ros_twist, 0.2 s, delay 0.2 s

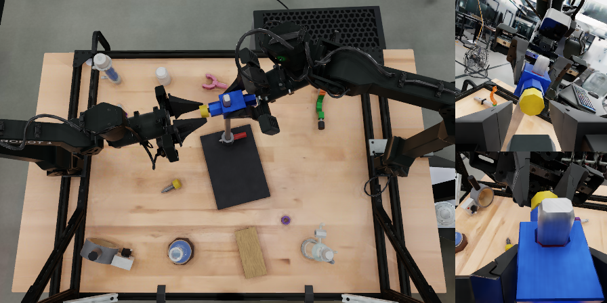R 80 -3 309, -21 83 -51, 97 25 0, 42. L 64 59 306, 25 -97 0, -89 -23 40, 39. Camera -160 -3 949, 21 1 -98, 0 -100 -1

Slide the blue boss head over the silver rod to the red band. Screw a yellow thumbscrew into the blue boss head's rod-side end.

right_twist: {linear: {x: 0.000, y: 0.000, z: 0.000}, angular: {x: 0.00, y: 0.00, z: 0.00}}
right_gripper: {position: 0.000}
left_twist: {linear: {x: -0.006, y: 0.003, z: -0.002}, angular: {x: -0.44, y: 1.91, z: -0.01}}
left_gripper: {position: 0.040}
